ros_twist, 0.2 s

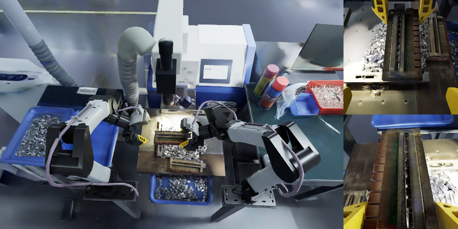R 213 -10 88, 0 83 -55, 100 -2 -2, 62. L 220 145 136, -1 -79 -61, -100 0 1, 93. Camera -187 22 871, 55 2 -83, 4 -100 0

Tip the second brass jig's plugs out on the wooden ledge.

right_twist: {linear: {x: 0.002, y: 0.000, z: 0.000}, angular: {x: -0.01, y: 0.02, z: 0.01}}
right_gripper: {position: 0.046}
left_twist: {linear: {x: 0.000, y: 0.000, z: 0.000}, angular: {x: 0.00, y: 0.00, z: 0.00}}
left_gripper: {position: 0.094}
